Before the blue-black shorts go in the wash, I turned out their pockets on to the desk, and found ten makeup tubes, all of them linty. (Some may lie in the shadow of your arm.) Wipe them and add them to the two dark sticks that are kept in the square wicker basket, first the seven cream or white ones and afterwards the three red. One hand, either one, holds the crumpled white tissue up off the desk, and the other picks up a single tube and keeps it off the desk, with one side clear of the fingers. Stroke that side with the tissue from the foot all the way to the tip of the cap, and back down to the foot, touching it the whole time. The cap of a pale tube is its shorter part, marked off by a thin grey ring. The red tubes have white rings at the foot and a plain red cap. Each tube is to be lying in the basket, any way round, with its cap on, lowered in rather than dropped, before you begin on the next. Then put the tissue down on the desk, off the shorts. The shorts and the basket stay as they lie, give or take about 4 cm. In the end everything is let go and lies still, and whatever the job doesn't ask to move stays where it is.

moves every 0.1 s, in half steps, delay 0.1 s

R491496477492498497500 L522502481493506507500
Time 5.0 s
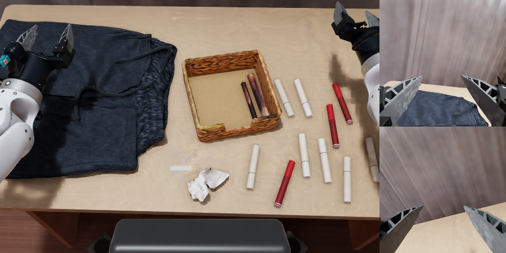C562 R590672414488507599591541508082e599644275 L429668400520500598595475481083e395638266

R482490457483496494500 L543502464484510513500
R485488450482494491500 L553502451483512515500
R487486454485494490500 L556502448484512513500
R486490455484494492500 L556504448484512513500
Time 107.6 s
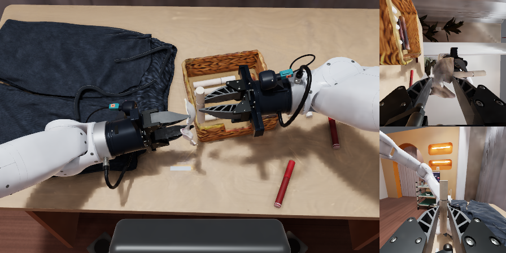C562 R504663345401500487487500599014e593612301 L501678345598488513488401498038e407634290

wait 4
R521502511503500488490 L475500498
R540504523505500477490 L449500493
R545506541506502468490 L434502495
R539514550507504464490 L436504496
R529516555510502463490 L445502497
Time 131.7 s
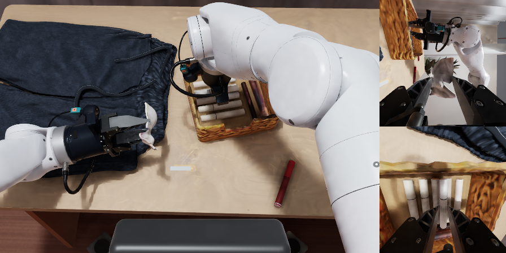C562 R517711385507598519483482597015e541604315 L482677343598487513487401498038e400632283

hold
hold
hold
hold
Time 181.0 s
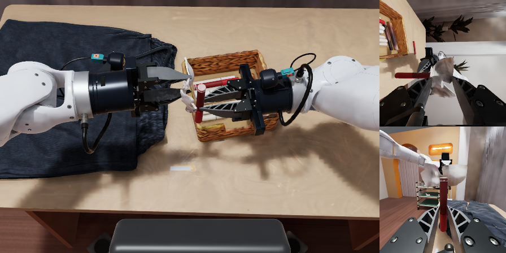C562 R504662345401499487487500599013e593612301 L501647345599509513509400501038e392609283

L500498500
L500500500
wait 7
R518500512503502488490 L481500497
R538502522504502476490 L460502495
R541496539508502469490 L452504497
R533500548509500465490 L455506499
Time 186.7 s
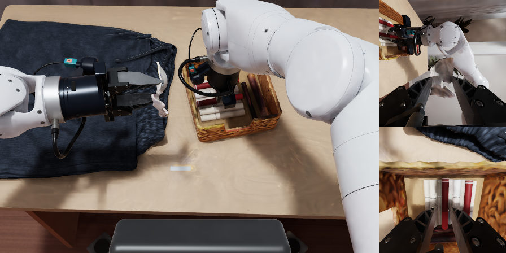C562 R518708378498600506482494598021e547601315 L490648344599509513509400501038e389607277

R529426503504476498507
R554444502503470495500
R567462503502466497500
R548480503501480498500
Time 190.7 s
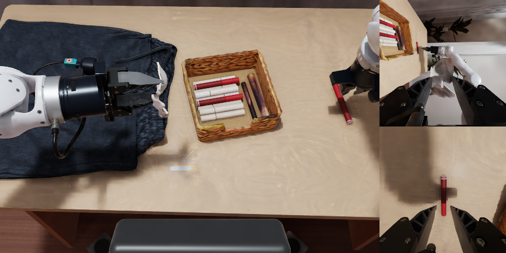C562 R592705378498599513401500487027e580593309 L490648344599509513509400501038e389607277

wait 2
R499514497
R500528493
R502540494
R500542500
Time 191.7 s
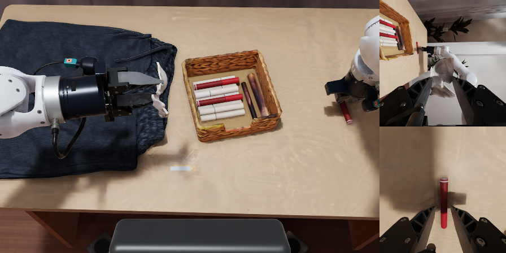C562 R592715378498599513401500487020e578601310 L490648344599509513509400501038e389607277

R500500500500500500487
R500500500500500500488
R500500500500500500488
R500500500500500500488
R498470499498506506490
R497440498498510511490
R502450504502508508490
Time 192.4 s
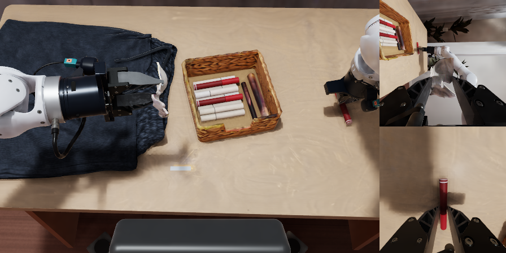C562 R591712377496599512401497488013e579600310 L490648344599509513509400501038e389607277

R488454497498512513490
R468448484494518520490
R468442491497518519490
R460450488496516517490
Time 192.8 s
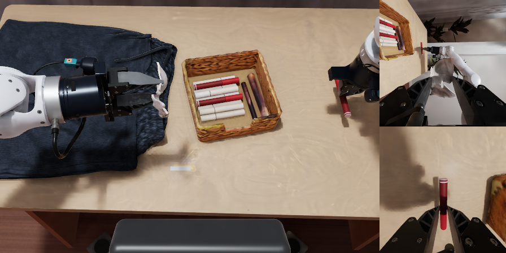C562 R587702376486598511401486499013e582592308 L490648344599509513509400501038e389607277

R450456482494518520490
R448458481494516520490
R449464479494516517490
R442466479491518518490
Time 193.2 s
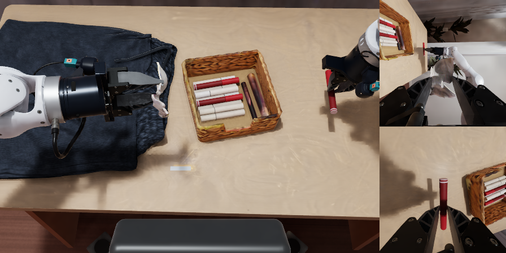C562 R576694372474596510404473512013e584584305 L490648344599509513509400501038e389607278

R445468478491516518490 Le503490507
R445470478491514518490 Le503490507
R440472475490516520490
R443474477491514518490
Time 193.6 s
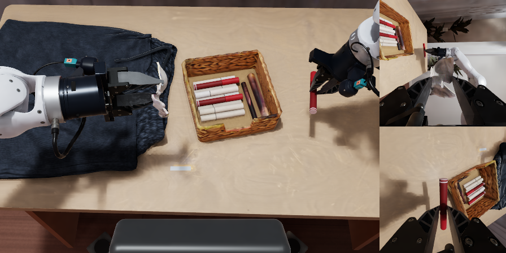C562 R564688368462592507411462526013e585579303 L490648344599509513509400501038e389606278

R444474476489514517490e492474495
R441474473488516518490
R444476476488512514490
R444476476487512516490
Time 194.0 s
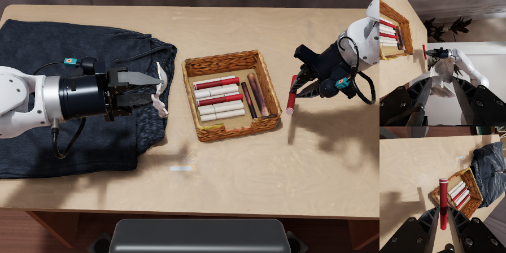C562 R552683363451587505421453540013e583575302 L490648344599510513510400501038e389606278

R438474474486514517490
R444476476487512516490
R444476476486512517490e513496492
R438476474482514520490e518502490
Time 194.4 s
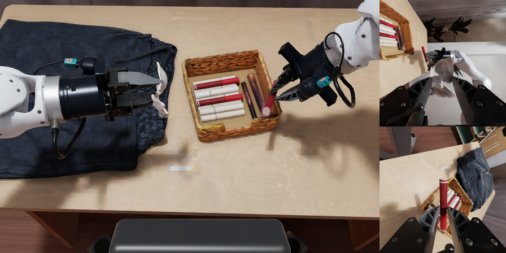C562 R540678359441581503432449552013e582572301 L490648344599510513509400501038e389605278

R451478480486512517490
R454480479484512518490
R445476478477516524490
R444478476475516524490e521520497
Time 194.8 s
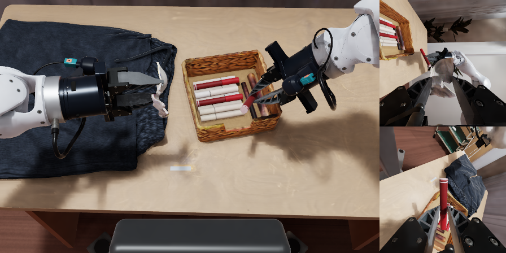C562 R530674355432573501444447563013e583572300 L490648344599509513509400501038e389605278

R450484474473514523490e532530495
R455482480474516526490 L512500500
R459486483472514525490 L522500503
R464486481470512524490 L529500500
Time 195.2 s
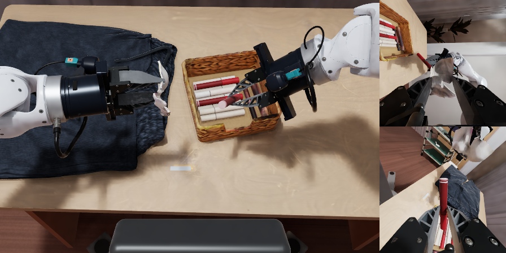C562 R518668351418558496464453581013e587577300 L491648344599509513509400501038e390605279

R469488485471512522490e533550497 L526500500
R471490486471510522490e539558495 L524500499
R477488492471512526490 L523500501
R489498495483506515490 L514500500
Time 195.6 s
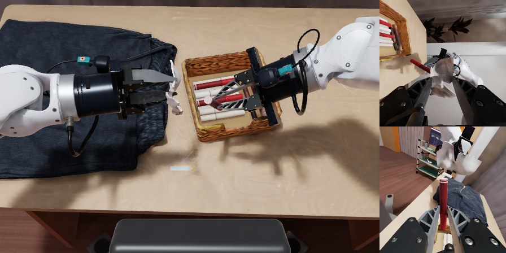C562 R510665347410542492477468592013e591585301 L496648345599509513509400501038e391606282

R489498495482504512490 L513500499
R484490495476506518490e516546498 L512500500
R491498496482504512490e519544493 L510500499
R494498498481504514490 L510500499
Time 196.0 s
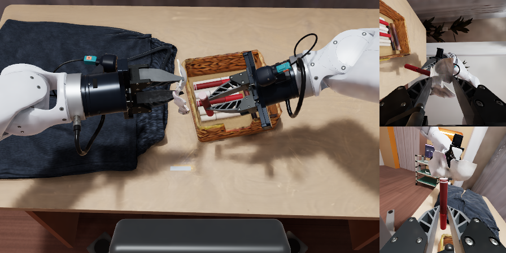C562 R507664346406531490483479596013e592592301 L498648345599509513509400501038e392606283

R491494496477504516490 L510500499
R492500495480504513490 L510500499
R491500496480502513490 L510500499
R489496495477500514490 L512500500
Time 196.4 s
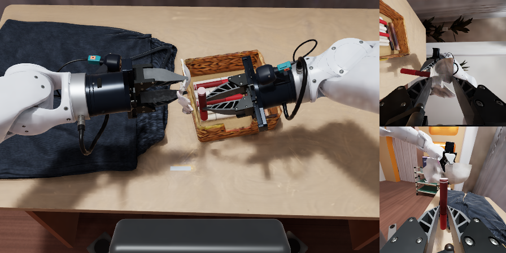C562 R506663345403521489487491599013e593598301 L500648345599509513509400501038e393606284

R493500496486500507490e504530498 L507500500
R497502498e506518494 L504500498
hold
hold
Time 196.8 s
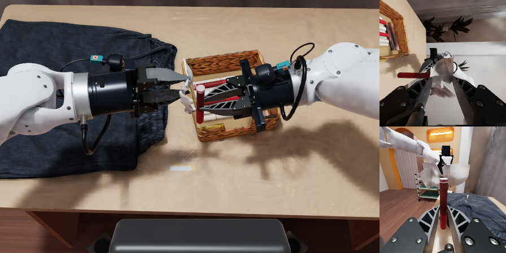C562 R504662345402514487487500599013e594603301 L501648345599509513509400501038e393606285

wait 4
L501510498
L501522498
L497544501
L493560500
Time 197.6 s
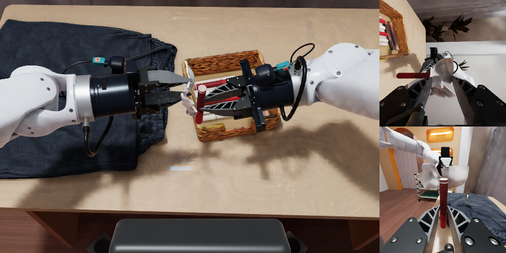C562 R504663345402514488487500599013e594603301 L501650345599508513508400500038e394607286

L493576500
L496580502
L497558501
L497560498
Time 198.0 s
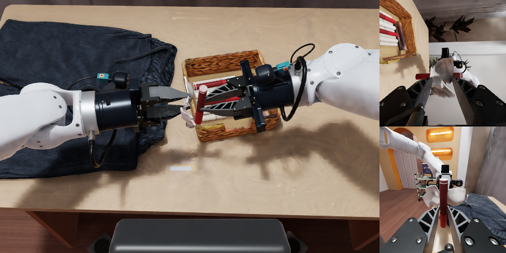C562 R505663345402515488488500599013e594603301 L501662345599508513508400500038e397612289

R497496501 L497572498
R497496501 L495580497498502499490
R496494499 L496572495497502493490
R496494499 L498556496500500486490e531556508
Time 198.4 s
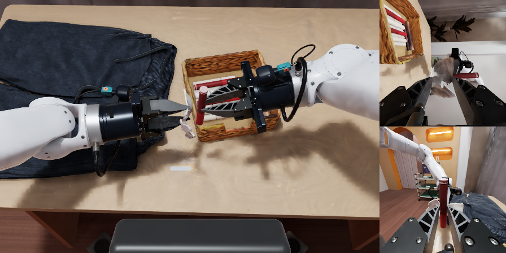C562 R505663345402515488488501599013e594603301 L500673346599505512505400500038e401619292

R496494499 L501540496501500479490e532560506
R496496502 L500514500501498479490
L501496503502498482490
L496468502501500491490
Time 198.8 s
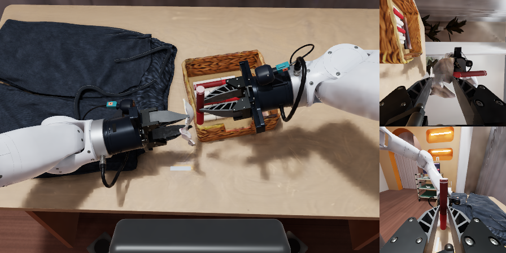C562 R504663345402514487487500599013e594603301 L501677345599490512490400499038e406627293

L494448501
L493422503
L495414504
L497410505
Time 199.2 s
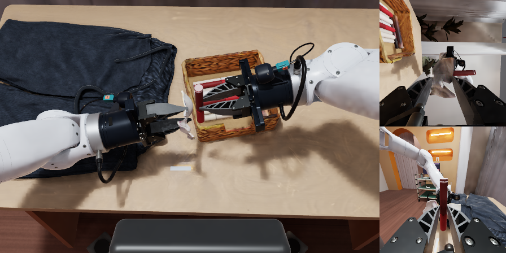C562 R504662345402514487487500599013e594603301 L500668344599489512489401500038e402623291

L497412505
L499420504502500504490
L502428504500500512490
L501446503501500517490
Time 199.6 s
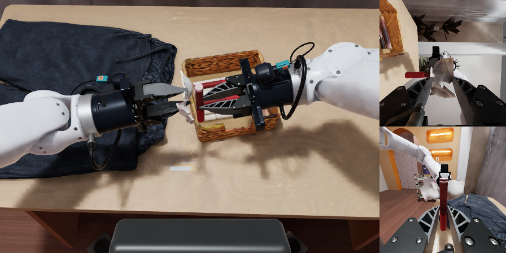C562 R504662345402514488488500599013e594603301 L500655345599491512491400500038e397616288

L501458503501500520490e478470476
L499474502500500519490e484480480
L499482502500500514490
L498492503500500507490
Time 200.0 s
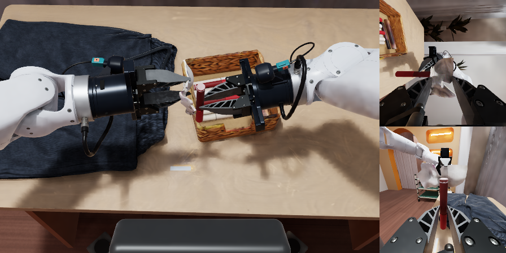C562 R504662345402514488488500599013e594603301 L501648345599507512507400502038e393609284

L498494503
L498498503
L499498504
L500500500
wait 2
